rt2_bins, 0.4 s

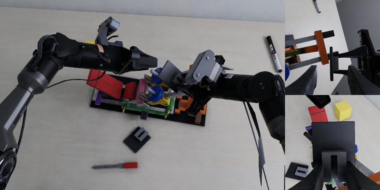R 353 -82 250, 33 69 -65, 91 -41 2, 27. L 375 14 293, 20 -88 -42, -26 -46 85, 40. Camera -1 -14 951, 40 4 -91, 10 -99 0

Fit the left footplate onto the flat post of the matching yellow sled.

0 129 131 124 125 130 130 255 127 126 120 130 130 128 152
